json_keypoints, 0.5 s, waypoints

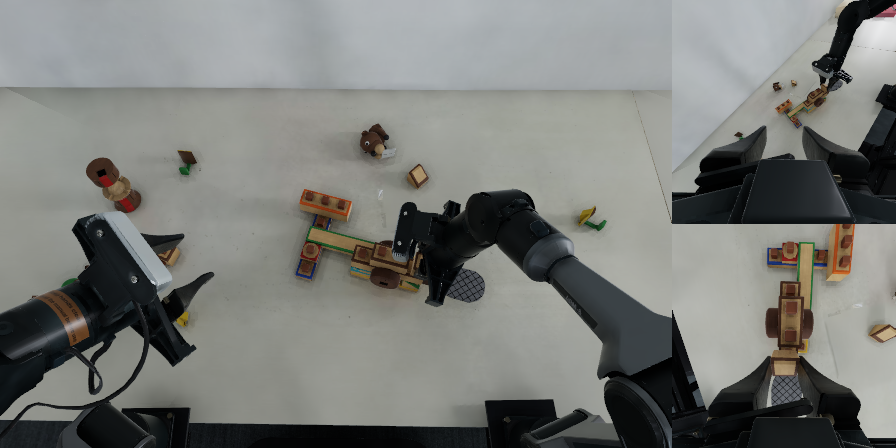R 263 -135 124, 6 25 -97, 97 -26 -1, 31. L 175 165 368, 62 -45 -64, -73 -62 -27, 45. Camera 2 2 849, 42 1 -91, 1 -100 0
{"right": {"points": [256.2, -164.4, 239.7, 238.9, -128.3, 123.8, 287.8, -141.4, 123.5]}, "left": {"points": [100.7, 219.9, 444.4, 151.3, 145.3, 358.8, 199.0, 185.6, 376.4]}}

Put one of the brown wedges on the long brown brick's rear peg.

{"right": {"points": [258.1, -165.0, 238.8, 256.5, -132.8, 122.8, 275.7, -138.2, 122.7]}, "left": {"points": [100.7, 219.7, 444.5, 151.1, 144.9, 358.8, 199.1, 185.7, 376.5]}}
